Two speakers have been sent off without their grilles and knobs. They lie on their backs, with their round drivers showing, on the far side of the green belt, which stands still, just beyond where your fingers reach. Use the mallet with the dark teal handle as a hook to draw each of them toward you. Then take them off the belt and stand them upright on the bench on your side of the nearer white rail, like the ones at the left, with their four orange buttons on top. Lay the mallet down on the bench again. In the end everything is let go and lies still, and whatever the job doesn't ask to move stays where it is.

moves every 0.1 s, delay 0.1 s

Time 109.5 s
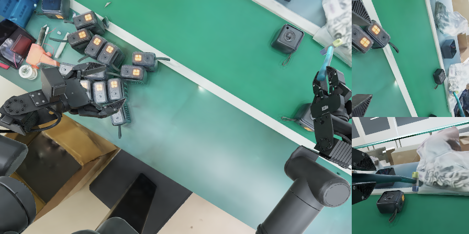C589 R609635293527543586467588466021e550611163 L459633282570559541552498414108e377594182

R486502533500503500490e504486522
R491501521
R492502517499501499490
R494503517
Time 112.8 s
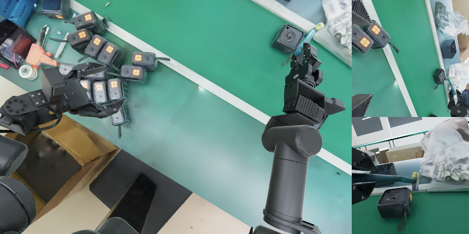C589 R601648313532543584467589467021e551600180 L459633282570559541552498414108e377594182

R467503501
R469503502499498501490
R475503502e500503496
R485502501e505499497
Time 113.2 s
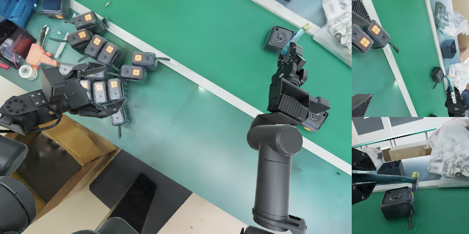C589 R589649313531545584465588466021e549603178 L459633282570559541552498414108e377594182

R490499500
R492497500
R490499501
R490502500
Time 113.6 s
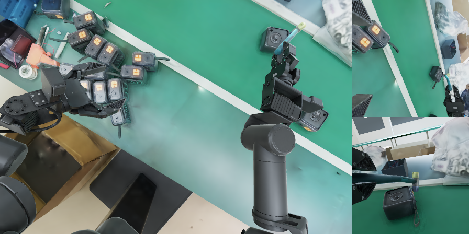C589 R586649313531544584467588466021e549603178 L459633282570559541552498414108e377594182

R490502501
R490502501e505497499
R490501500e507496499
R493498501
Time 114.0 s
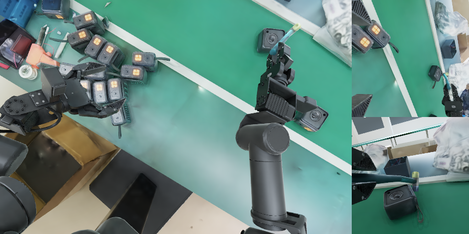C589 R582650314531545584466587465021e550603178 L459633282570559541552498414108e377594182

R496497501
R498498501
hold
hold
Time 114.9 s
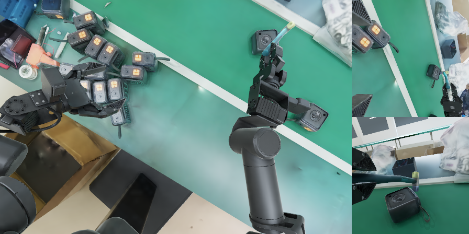C589 R571648311527543586468588466021e550606173 L459633282570559541552498414108e377594182

R465504486499496500490
R464504486499496500490
R464504486499496501490
R464504487499496501490
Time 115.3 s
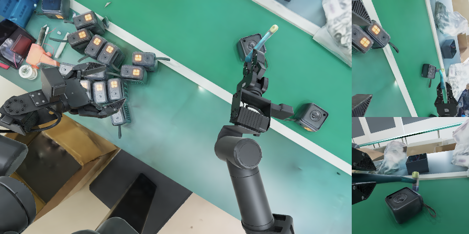C589 R558648307523543587470588464021e549610168 L459633282570559541552498414108e377594182

R469504488499497501490
R473504489499497501490
R487493497e505497500
R499481504e510491506
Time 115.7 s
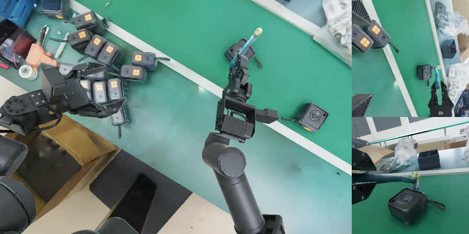C589 R548646304519544588470588462021e549611166 L459633282570559541552498414108e377594182

R504463504
R502455500
R501471499
R502489500
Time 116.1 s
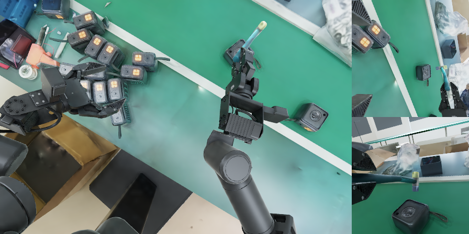C589 R548633305519543588471588463021e551608168 L459633282570559541552498414108e377594182

R502502498
R502502499
R502502499
R502501499
hold
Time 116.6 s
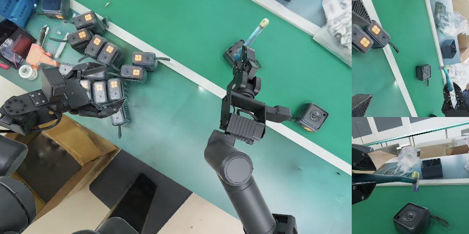C589 R549634304519544588471588462021e552608168 L459633282570559541552498414108e377594182

hold
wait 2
R504503486498498495490
R509505472496497489490
R510507470496497489490
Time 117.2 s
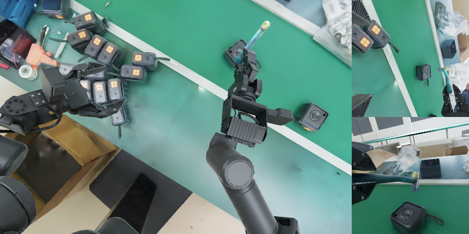C589 R551635299521545587478589459021e555607164 L459633282570559541552498414108e377594182

R507506470496496490490
R507505468495495488490
R508505470495496489490
R508505471496496490490
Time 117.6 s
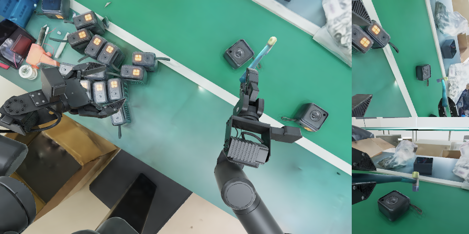C589 R555637286524548585494588452021e562605154 L459633282570559541552498414108e377594182

R508505468496496489490e511496472
R509506470496496489490e509497473
R507508469495496490490
R509508467495496489490
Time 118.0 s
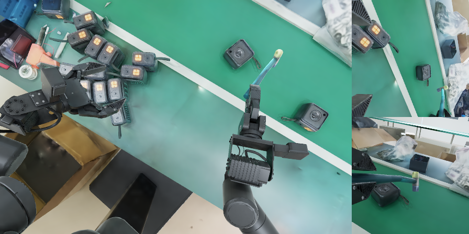C589 R559639272527549583513583447021e568601142 L459633282570559541552498414108e377594182

R508507470495496490490
R508508469495496490490
R509507468495496488490
R509508470495497489490e504493474
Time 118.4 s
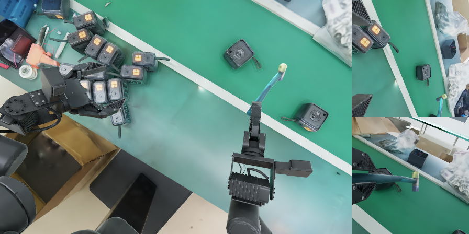C589 R562642261530550581527577442021e571598133 L459633282570559541552498414108e377594182

R508510470495496490490e502494473
R510511467495496490490
R511511469496497490490
R508513470496497490490
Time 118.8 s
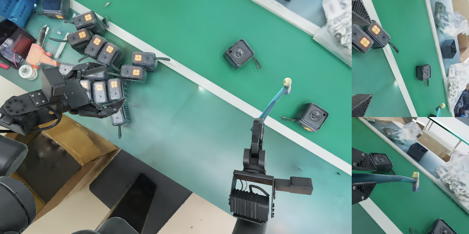C589 R567645248534550579542568439021e572594123 L459633282570559541552498414108e377594182

R508514469495496490490
R508514469495496490490
R509514470496496490490
R508516469496496490490
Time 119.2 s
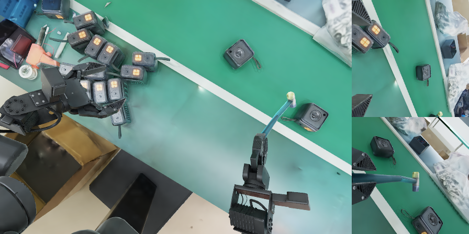C589 R570650236537550578555556438021e573589115 L459633282570559541552498414108e377594182

R509516469495497490490
R510517469495497490490
R510516468495496489490e495493479
R510517468495496490490e494493480
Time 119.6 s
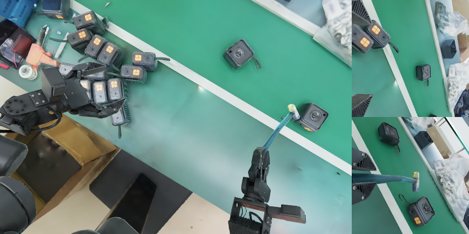C589 R574656224541549577566542438021e572585107 L459633282570559541552498414108e377594182

R511516469495497490490
R512516468495497489490
R510516468495497490490
R510516468495497490490
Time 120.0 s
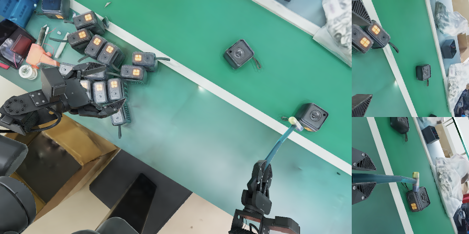C589 R579662211545547576575526439021e570582101 L459633282570559541552498414108e377594182

R510516468495496489490
R510516468495497490490
R510518468495497491490
R509519469495497490490
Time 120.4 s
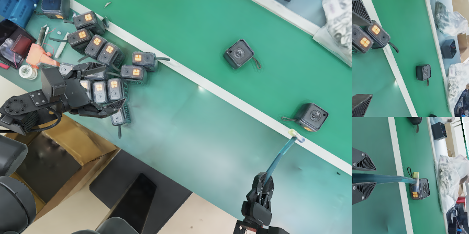C589 R583668198548545575582509443021e569581098 L459633282570559541552498414108e377594182

R509520470495498491490
R505513481497499495490
R501514490
R498516495
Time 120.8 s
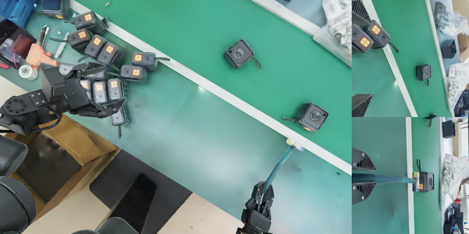C589 R585673192550544575583501444021e568582097 L459633282570559541552498414108e377594182

R497518495e492514500
R496514497e492512499
R498511497
R498509498
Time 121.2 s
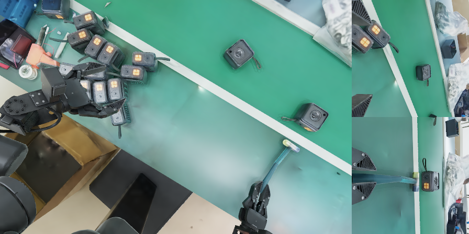C589 R584679190550544574583501444021e565586098 L459633282570559541552498414108e377594182

R498507499501500499490
R499506499
R499506498
R500506497
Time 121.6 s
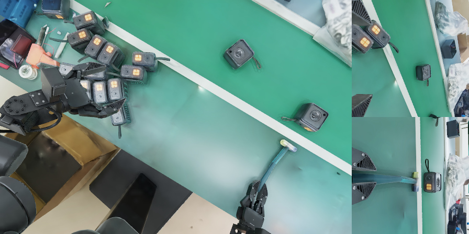C589 R583682190550543575583501444021e564589099 L459633282570559541552498414108e377594182

R500507497
R500506497
R501504497
R501503497
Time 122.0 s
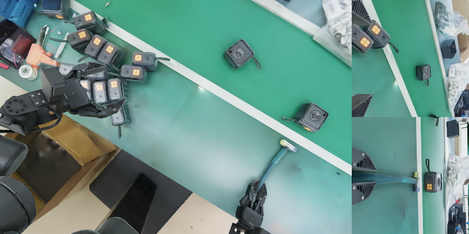C589 R583683190550543575583500444021e564590099 L459633282570559541552498414108e377594182

R500503497
R500502497
R501502497
R500502498
R500502498
R500502498
R500502498
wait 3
R500500500499500500540
R500500500499500500540
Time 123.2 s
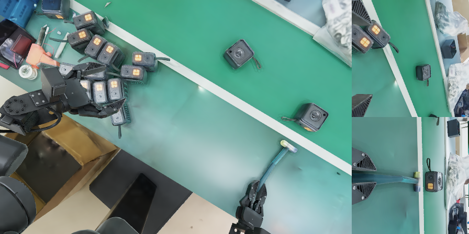C589 R583684189550544574583500444025e564590099 L459633282570559541552498414108e377594182

R500498501501499500540
R500499502501499500540
R499500502500499500540
R498499502500499500540
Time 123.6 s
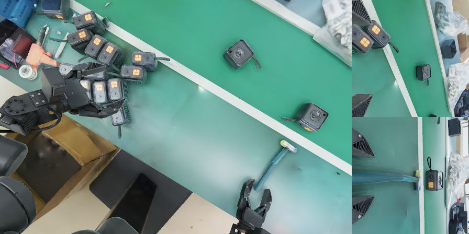C589 R584683189550544575583500444088e564590099 L459633282570559541552498414108e377594182

R498499502500500500526
R500500500500500500513
hold
hold
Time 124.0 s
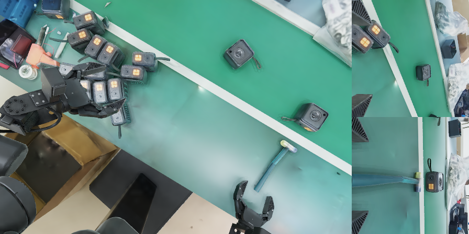C589 R583683189550544575583500444108e565588098 L459633282570559541552498414108e377594182

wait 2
R506480507
R511460514
R520464523500501500500
R523479528
